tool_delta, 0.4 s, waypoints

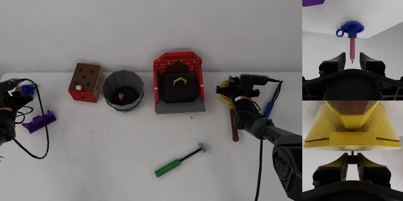R 304 719 436, 9 43 90, -99 -1 10, 16. L -476 674 359, -32 49 81, -93 0 -37, 32. Camera 776, 0 90 44, 100 0 0

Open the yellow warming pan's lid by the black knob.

R462501427500500500494 L500500500500500500499
